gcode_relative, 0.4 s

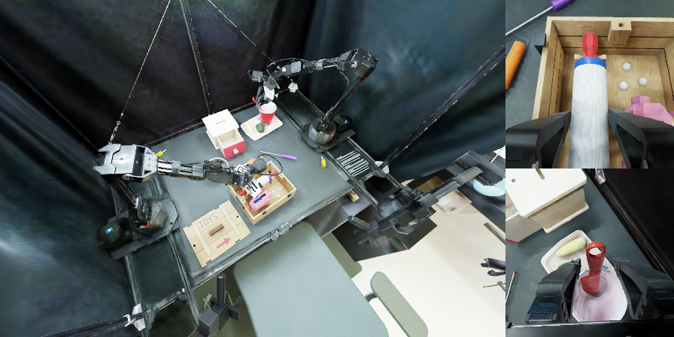R 287 -226 145, 29 54 -79, 86 -51 -3, 45. L -102 5 71, 6 -57 -82, -100 -10 0, 39. Camera -434 216 837, 45 -26 -85, -50 -87 0

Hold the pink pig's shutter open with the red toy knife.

T1 G91 G1 X-0.5 Y-0.4 Z-1.0 A0.0 B0.1 C-0.3 S0.2
T2 G91 G1 X-1.9 Y-1.9 Z2.5 A0.0 B-0.2 C0.1 S51.5
